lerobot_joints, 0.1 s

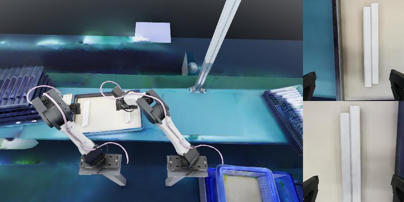R joints 47 145 100 -27 12 37, 383 131 109, 36 7 -93, 14 -99 -2, 86. L joints 42 115 59 -15 13 33, 314 469 156, 38 4 -92, 13 -99 1, 89. Camera -182 -28 1141, 51 0 -86, 2 -100 2
{"right_j1.pos": 46.8, "right_j2.pos": 145.3, "right_j3.pos": 100.3, "right_j4.pos": -27.4, "right_j5.pos": 12.4, "right_j6.pos": 37.4, "right_grip.pos": 96, "left_j1.pos": 42.4, "left_j2.pos": 115.3, "left_j3.pos": 58.8, "left_j4.pos": -15.0, "left_j5.pos": 13.2, "left_j6.pos": 33.2, "left_grip.pos": 99}

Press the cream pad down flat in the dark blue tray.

{"right_j1.pos": 46.6, "right_j2.pos": 139.5, "right_j3.pos": 95.6, "right_j4.pos": -28.9, "right_j5.pos": 14.5, "right_j6.pos": 37.6, "right_grip.pos": 100, "left_j1.pos": 42.4, "left_j2.pos": 115.3, "left_j3.pos": 58.8, "left_j4.pos": -15.0, "left_j5.pos": 13.2, "left_j6.pos": 33.2, "left_grip.pos": 100}
